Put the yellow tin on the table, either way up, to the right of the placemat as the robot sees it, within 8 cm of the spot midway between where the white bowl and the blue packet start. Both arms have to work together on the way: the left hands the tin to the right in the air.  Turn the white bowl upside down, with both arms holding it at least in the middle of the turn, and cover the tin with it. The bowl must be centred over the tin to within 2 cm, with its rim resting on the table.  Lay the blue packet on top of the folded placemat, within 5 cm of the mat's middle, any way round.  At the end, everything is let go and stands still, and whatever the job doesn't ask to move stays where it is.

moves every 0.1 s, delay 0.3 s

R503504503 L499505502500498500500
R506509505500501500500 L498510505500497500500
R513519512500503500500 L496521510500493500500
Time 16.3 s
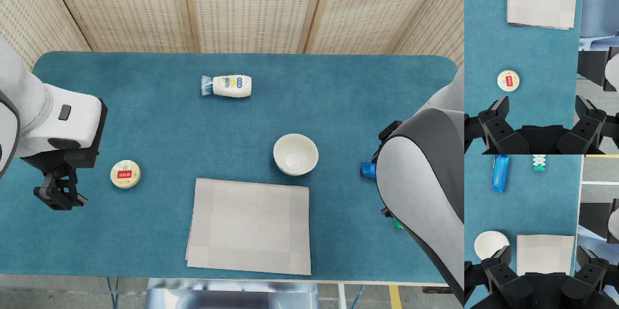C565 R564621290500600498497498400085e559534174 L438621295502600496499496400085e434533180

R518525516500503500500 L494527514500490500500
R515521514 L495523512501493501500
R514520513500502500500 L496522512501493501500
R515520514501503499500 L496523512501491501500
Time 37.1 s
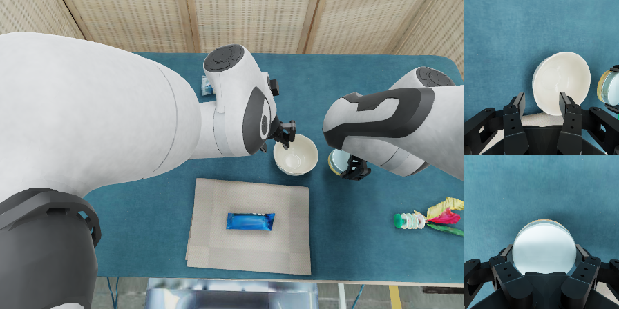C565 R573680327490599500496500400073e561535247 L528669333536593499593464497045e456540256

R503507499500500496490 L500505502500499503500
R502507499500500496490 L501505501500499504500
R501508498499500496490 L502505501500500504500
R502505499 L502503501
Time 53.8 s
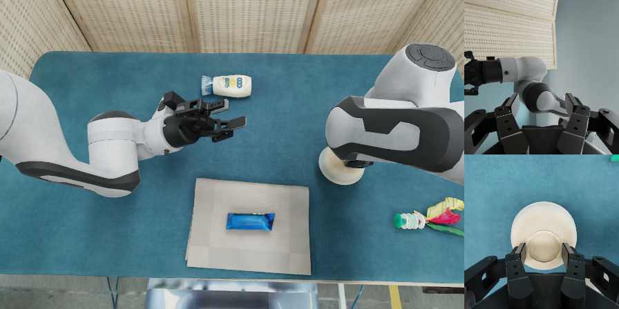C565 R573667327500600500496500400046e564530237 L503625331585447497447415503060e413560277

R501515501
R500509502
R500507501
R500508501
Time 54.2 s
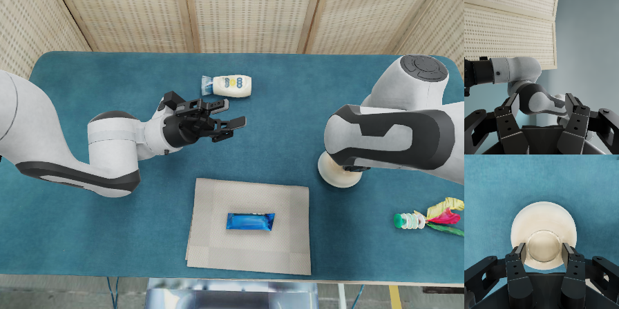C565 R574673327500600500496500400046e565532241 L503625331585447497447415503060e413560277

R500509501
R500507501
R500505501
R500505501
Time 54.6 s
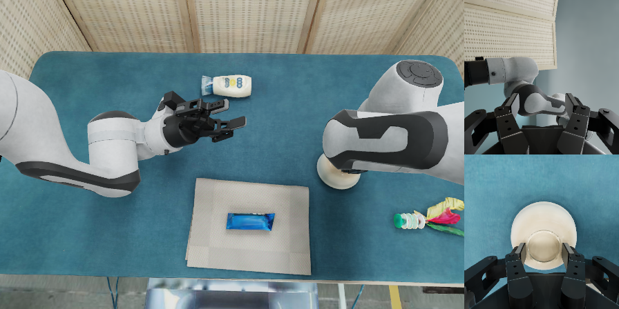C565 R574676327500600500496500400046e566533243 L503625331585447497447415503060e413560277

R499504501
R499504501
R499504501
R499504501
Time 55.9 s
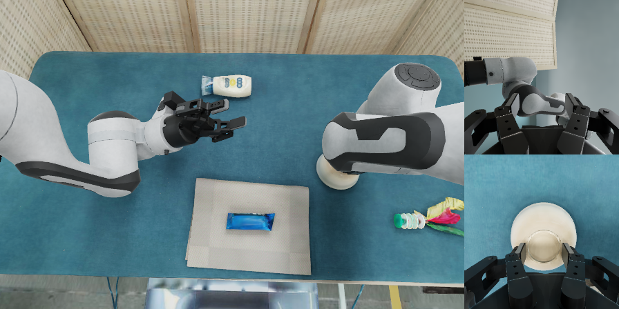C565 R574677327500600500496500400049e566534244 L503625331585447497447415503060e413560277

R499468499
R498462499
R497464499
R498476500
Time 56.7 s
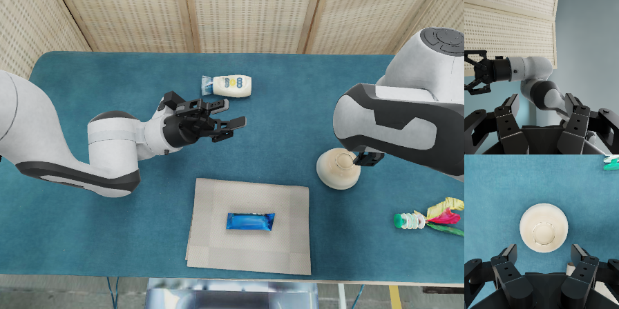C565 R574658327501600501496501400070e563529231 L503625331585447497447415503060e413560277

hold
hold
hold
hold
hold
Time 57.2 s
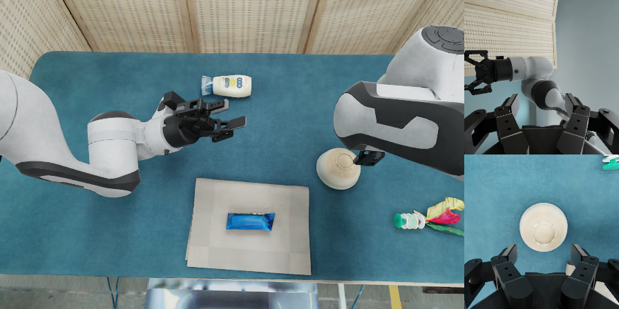C565 R574658327501600500496500400070e562528230 L503625331585447497447415503060e413560277

hold
hold
hold
hold
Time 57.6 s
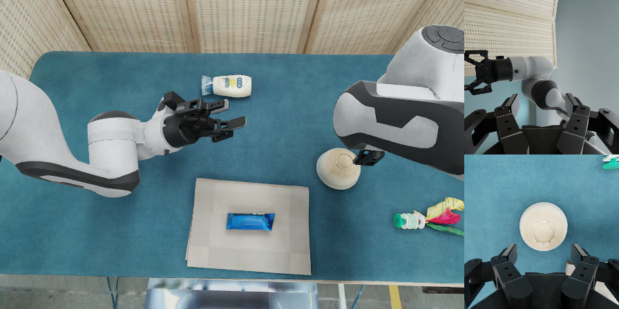C565 R574658327500600500496500400070e562528230 L503625331585447497447415503060e413560277

hold
hold
hold
hold
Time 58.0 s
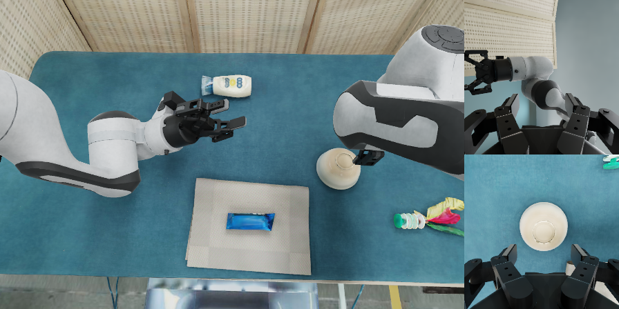C565 R574658327500600500496500400070e562528230 L503625331585447497447415503060e413560277

done
